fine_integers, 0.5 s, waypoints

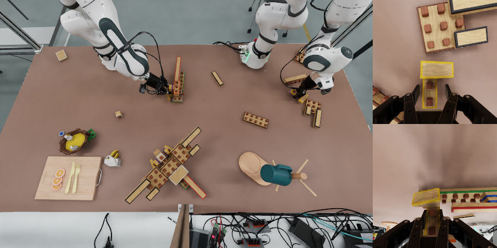R 282 -93 84, 6 71 -70, -100 8 0, 31. L 284 759 29, 3 -2 -100, 84 -54 4, 59. Camera 827 28 939, -34 -2 -94, 0 100 -2
28185,-9315,8382,-16773,18127,7005,3145,28446,75924,2944,27240,14984,234,5933

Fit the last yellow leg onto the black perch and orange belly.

28176,-9339,8381,-16762,18194,6994,0,28463,76939,2280,27668,14859,160,5985
